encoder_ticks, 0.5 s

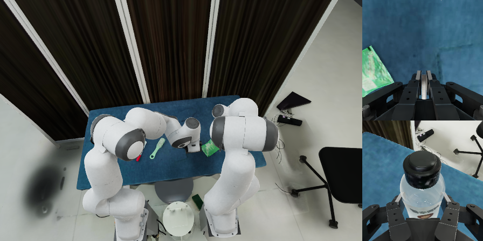R joints 25 9 -41 -143 -77 161 70, 490 -414 117, 28 -50 -82, -85 -52 3, 54. L joints -8 19 -36 -138 26 153 65, 341 -116 61, 3 -1 -100, -6 100 -2, 8. Camera -192 -34 1235, 54 -2 -84, -7 -100 -2
2330,2148,1584,417,1170,3878,2849,54,1957,2268,1637,481,2344,3786,2792,8

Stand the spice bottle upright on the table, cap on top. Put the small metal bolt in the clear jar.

2378,2242,1584,450,709,3849,3308,14,2021,2284,1611,483,2360,3770,3007,0
